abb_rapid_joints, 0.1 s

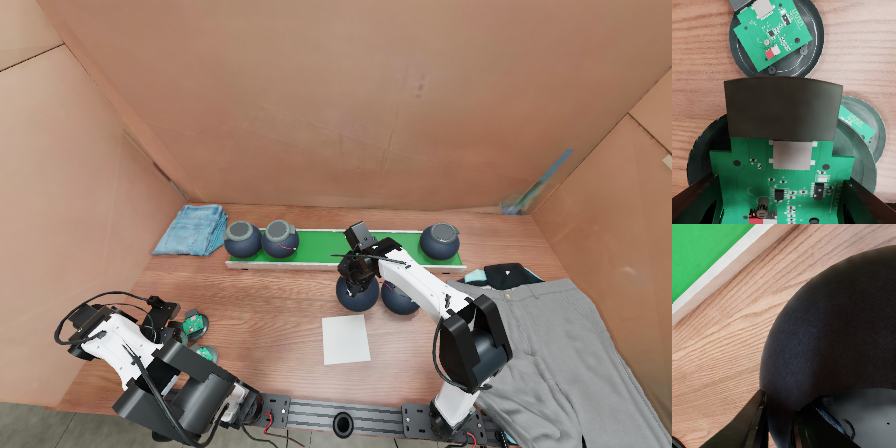R joints 33 104 83 -48 -11 66, 340 11 145, 21 35 -91, -46 -79 -41, 14. L joints 69 79 60 -62 9 69, 121 478 134, 21 8 -97, -1 -100 -8, 56. Camera -46 13 850, 64 5 -76, 6 -100 -1
T_ROB_R: MoveAbsJ [33.2,103.8,83.4,-48.0,-10.9,65.8], vmax, fine, tool0;
T_ROB_R: g_MoveTo 13.6;
T_ROB_L: MoveAbsJ [69.2,79.4,60.4,-62.3,9.5,68.8], vmax, fine, tool0;
T_ROB_L: g_MoveTo 55.6;

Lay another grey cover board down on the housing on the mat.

T_ROB_R: MoveAbsJ [34.8,101.6,78.8,-50.0,-15.5,52.9], vmax, fine, tool0;
T_ROB_R: g_MoveTo 0.0;
T_ROB_L: MoveAbsJ [67.6,69.7,52.3,-61.2,20.4,76.1], vmax, fine, tool0;
T_ROB_L: g_MoveTo 44.7;
